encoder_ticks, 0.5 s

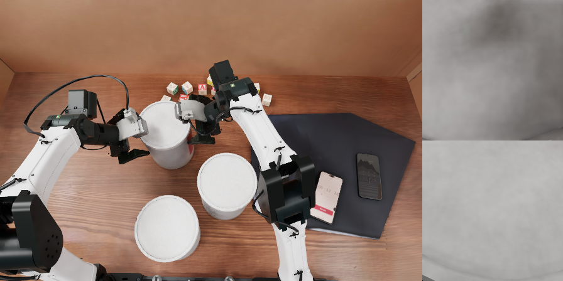R joints 21 131 120 -62 -41 -75, 433 34 157, -4 69 -72, 98 17 11, 95. L joints 3 105 77 -46 40 74, 397 172 148, 27 -63 -73, -95 -29 -11, 95. Camera 75 -44 856, 41 2 -91, 3 -100 -1
2290,3542,3418,1341,1581,1192,95,2084,3239,2926,1527,2504,2889,95

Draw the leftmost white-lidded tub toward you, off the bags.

2390,3564,3466,1239,1531,1140,94,2159,3051,2748,1491,2505,2865,95
